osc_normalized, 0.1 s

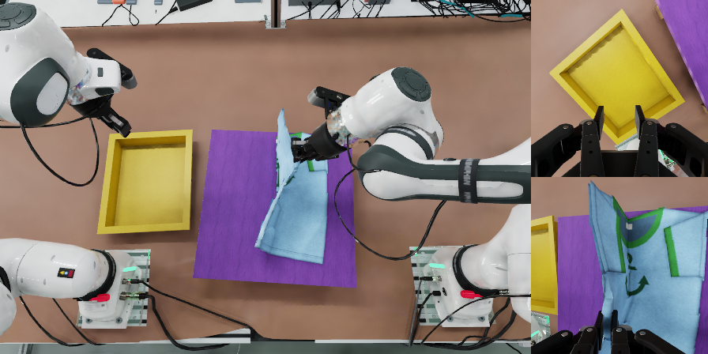R 265 -46 290, 5 44 -90, -2 -90 -44, 11. L 334 405 340, 0 0 -100, -59 -81 0, 40. Camera -42 23 1043, 32 2 -95, -1 -100 -3

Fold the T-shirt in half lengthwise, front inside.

[-0.004, -0.057, -0.059, 0.051, -0.003, -0.002, 1.00, 0.000, 0.000, 0.000, 0.000, 0.000, 0.000, 0.10]
